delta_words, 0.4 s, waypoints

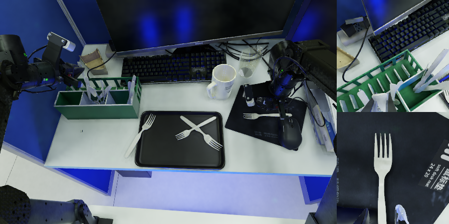R 277 646 377, -5 100 2, 2 -2 100, 24. L -304 465 424, 40 63 67, 84 4 -55, 9. Camera 723, -8 87 49, 100 9 0

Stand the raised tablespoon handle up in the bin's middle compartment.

R right 12 down 8 near 4 tipnear 1 cw 1 tipright 2 open 1 L right 5 down 40 away 5 tipaway 1 cw 1 close 7
